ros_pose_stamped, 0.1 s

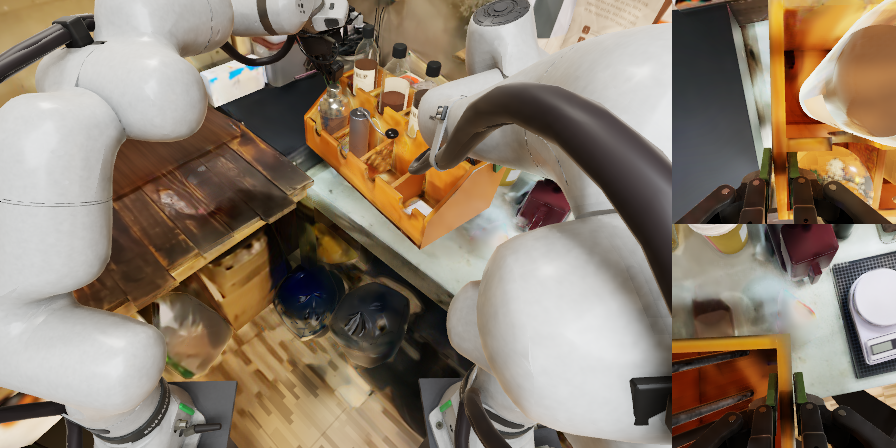R 404 -360 185, 23 -33 -92, -82 -57 -1, 12. L 729 -34 181, 19 -28 -94, -82 -57 0, 12. Camera -202 -32 683, 66 -1 -75, -1 -100 0
right_pose: {position: {x: 0.4042, y: -0.3596, z: 0.1847}, orientation: {x: 0.867, y: -0.454, z: 0.183, w: 0.092}}
right_gripper: {position: 0.0123}
left_pose: {position: {x: 0.7288, y: -0.0337, z: 0.1810}, orientation: {x: 0.874, y: -0.454, z: 0.154, w: 0.082}}
left_gripper: {position: 0.0121}

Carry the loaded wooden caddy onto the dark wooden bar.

right_pose: {position: {x: 0.4111, y: -0.3464, z: 0.1916}, orientation: {x: 0.882, y: -0.428, z: 0.180, w: 0.085}}
right_gripper: {position: 0.0001}
left_pose: {position: {x: 0.7132, y: 0.0014, z: 0.1869}, orientation: {x: 0.887, y: -0.428, z: 0.155, w: 0.077}}
left_gripper: {position: 0.0002}
